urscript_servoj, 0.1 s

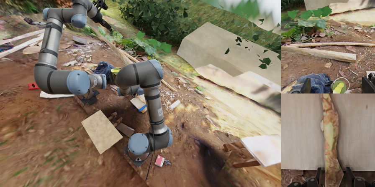R joints -29 -133 -115 -24 94 152, 354 79 38, -7 0 -100, -100 1 7, 46. L joints -44 -54 -111 -85 69 41, 380 391 610, 48 -1 -87, 1 -100 1, 87. Camera -111 -463 1264, 36 37 -86, 72 -70 0
servoj([-0.5006, -2.3264, -2.0068, -0.4111, 1.6365, 2.6448]) # right
rq_move(122) # right
servoj([-0.7714, -0.9386, -1.9332, -1.4796, 1.2079, 0.7166]) # left
rq_move(1) # left

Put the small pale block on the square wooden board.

servoj([-0.5012, -2.2872, -2.0087, -0.4482, 1.6364, 2.6444]) # right
rq_move(121) # right
